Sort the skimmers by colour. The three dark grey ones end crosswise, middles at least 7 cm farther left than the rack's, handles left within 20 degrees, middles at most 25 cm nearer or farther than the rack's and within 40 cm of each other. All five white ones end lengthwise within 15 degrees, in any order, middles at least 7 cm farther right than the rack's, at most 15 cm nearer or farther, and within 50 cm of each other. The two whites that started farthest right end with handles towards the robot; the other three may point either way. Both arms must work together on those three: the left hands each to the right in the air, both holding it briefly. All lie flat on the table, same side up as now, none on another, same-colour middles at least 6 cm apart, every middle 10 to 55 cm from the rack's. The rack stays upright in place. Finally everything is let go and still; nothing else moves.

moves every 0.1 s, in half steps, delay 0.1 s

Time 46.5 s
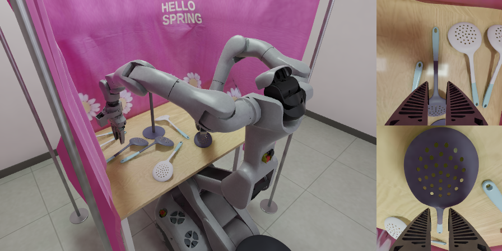C534 R525718555505583555400504503033e566586534 L407700501494600508427490568042e467574443

R500500500500500500477
R500500500500500500487
R501500498500500500487
R501500498500500500487
R501454498
R498408499
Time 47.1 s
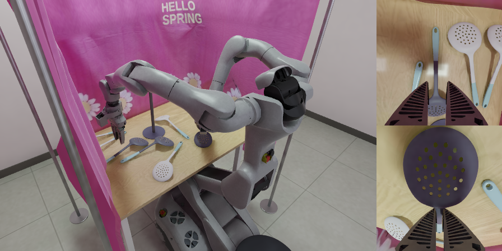C534 R525717555505583556400504503014e566585534 L407700501494600508427490568042e467574443

R493428499
R493470502
R500496497
R501498496
R500498494
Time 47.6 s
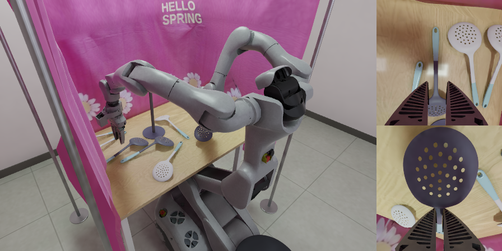C534 R525706555505583556400504503014e569576533 L407700501494600508427490568042e467574443

R500498494
R498500496
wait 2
R491488492494492498490
R482474487490484497490
R470470485485476496490
